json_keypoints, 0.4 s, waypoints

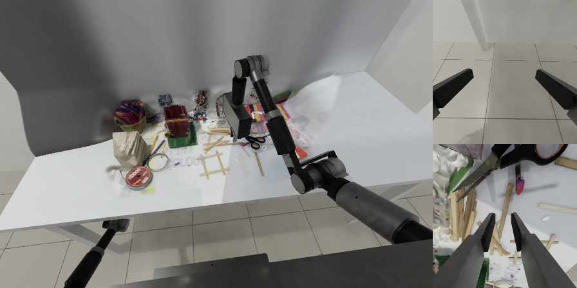R 630 -136 44, 1 0 -100, -98 -20 -1, 21. L 654 411 -385, 75 0 -66, 0 -100 1, 82. Base. Head -7 50. Camera 143 -9 611, 63 -7 -77, -12 -99 0
{"right": {"points": [629.6, -135.7, 163.8, 650.3, -131.6, 43.9, 610.5, -139.9, 43.6]}, "left": {"points": [564.0, 411.3, -305.5, 654.4, 359.8, -384.1, 653.9, 461.8, -385.2]}, "base": [0.0, 0.0, 0.000], "head": [-0.122, 0.872]}

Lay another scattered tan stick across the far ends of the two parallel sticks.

{"right": {"points": [630.0, -134.9, 161.0, 651.3, -130.7, 41.2, 610.9, -138.9, 40.8]}, "left": {"points": [563.8, 411.3, -305.5, 654.3, 360.0, -384.2, 653.6, 462.0, -385.3]}, "base": [-0.2, -0.2, 0.000], "head": [-0.121, 0.871]}
